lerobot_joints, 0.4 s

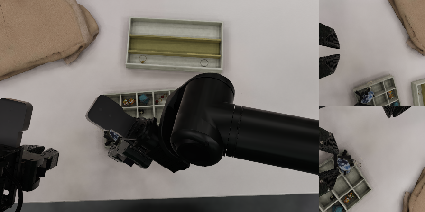R joints -45 -20 82 -96 -69 53 -29, 328 81 54, 23 37 -90, 84 -54 0, 30. L joints -14 69 -53 -123 90 34 45, 301 233 85, 35 -10 -93, -26 -97 0, 13. Camera 157 3 943, 26 -1 -97, -4 -100 0
{"right_j1.pos": -45.3, "right_j2.pos": -20.3, "right_j3.pos": 82.5, "right_j4.pos": -95.5, "right_j5.pos": -69.2, "right_j6.pos": 53.0, "right_j7.pos": -29.1, "right_grip.pos": 32, "left_j1.pos": -13.9, "left_j2.pos": 68.5, "left_j3.pos": -53.4, "left_j4.pos": -122.8, "left_j5.pos": 90.3, "left_j6.pos": 33.9, "left_j7.pos": 45.1, "left_grip.pos": 13}

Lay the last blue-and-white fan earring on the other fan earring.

{"right_j1.pos": -46.9, "right_j2.pos": -19.9, "right_j3.pos": 84.8, "right_j4.pos": -94.4, "right_j5.pos": -66.9, "right_j6.pos": 52.4, "right_j7.pos": -25.6, "right_grip.pos": 48, "left_j1.pos": -13.9, "left_j2.pos": 68.5, "left_j3.pos": -53.4, "left_j4.pos": -122.8, "left_j5.pos": 90.3, "left_j6.pos": 33.9, "left_j7.pos": 45.1, "left_grip.pos": 14}
